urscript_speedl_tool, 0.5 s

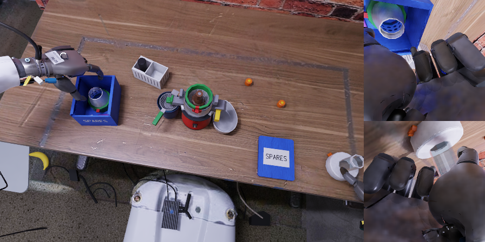R 518 754 143, -37 64 68, -88 0 -48, 53, tips -56 -132 233, -54 -194 234, -20 -138 138, 3 -141 131, 16 -149 122. L -295 693 385, -1 100 1, 48 -1 88, 72, tips -79 131 214, -80 214 215, -36 150 119, -14 155 117, 2 161 108. Camera 810, 0 93 36, 100 0 0

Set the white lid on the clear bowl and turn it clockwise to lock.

speedl(in_tool([0.002, 0.000, 0.007, -0.01, 0.01, 0.00]), a=5) # right
rq_move(255) # right
set_thumb([0.009, -0.018, -0.004]) # right
set_index([0.007, 0.016, -0.003]) # right
set_middle([0.000, 0.000, 0.000]) # right
set_ring([0.000, 0.000, 0.000]) # right
set_little([0.000, 0.000, 0.000]) # right
speedl(in_tool([0.000, 0.000, 0.000, 0.00, 0.00, 0.00]), a=5) # left
rq_move(53) # left
set_thumb([0.000, 0.000, 0.000]) # left
set_index([0.000, 0.000, 0.000]) # left
set_middle([0.000, 0.000, 0.000]) # left
set_ring([0.000, 0.000, 0.000]) # left
set_little([0.000, 0.000, 0.000]) # left
